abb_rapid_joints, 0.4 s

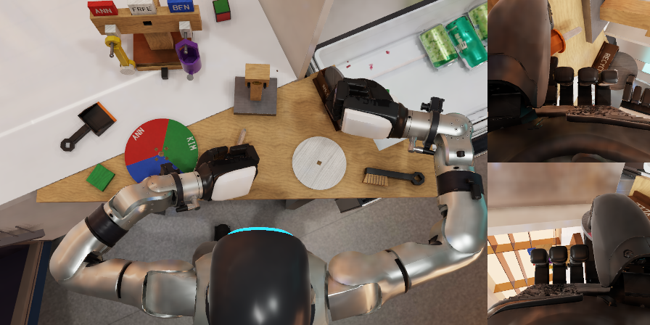R joints -50 -80 53 24 -96 3 -79, 382 -177 111, 66 26 -71, -38 93 0, 4, tips -61 91 179, -67 112 183, -56 85 122, -74 95 116, -93 101 109. L joints -15 74 -18 -39 92 -38 16, 253 44 15, 56 -21 -80, 35 94 0, 39, tips -25 -66 197, -26 -126 203, -29 -83 134, -49 -87 131, -70 -93 128. Camera 81 27 878, 18 0 -98, -1 -100 0
T_ROB_R: MoveAbsJ [-50.1,-80.2,53.3,24.5,-96.1,3.4,-78.5], vmax, fine, tool0;
T_ROB_R: g_MoveTo 3.6;
T_ROB_R: Set_thumb [-61.0,91.0,179.4];
T_ROB_R: Set_index [-66.6,112.3,183.3];
T_ROB_R: Set_middle [-55.8,85.2,121.9];
T_ROB_R: Set_ring [-74.2,94.6,116.5];
T_ROB_R: Set_little [-92.6,101.3,108.6];
T_ROB_L: MoveAbsJ [-15.4,73.9,-17.5,-39.1,91.9,-38.2,16.0], vmax, fine, tool0;
T_ROB_L: g_MoveTo 39.0;
T_ROB_L: Set_thumb [-24.8,-66.4,197.1];
T_ROB_L: Set_index [-26.2,-126.1,203.1];
T_ROB_L: Set_middle [-29.1,-83.2,134.3];
T_ROB_L: Set_ring [-49.1,-87.5,130.7];
T_ROB_L: Set_little [-70.0,-93.0,128.3];

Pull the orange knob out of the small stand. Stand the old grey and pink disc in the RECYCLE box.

T_ROB_R: MoveAbsJ [-49.3,-79.7,53.7,24.4,-96.0,4.7,-77.9], vmax, fine, tool0;
T_ROB_R: g_MoveTo 0.0;
T_ROB_R: Set_thumb [-61.1,90.8,179.5];
T_ROB_R: Set_index [-66.6,112.3,183.4];
T_ROB_L: g_MoveTo 47.5;
T_ROB_L: Set_thumb [-24.7,-67.0,196.9];
T_ROB_L: Set_index [-26.2,-125.4,202.9];
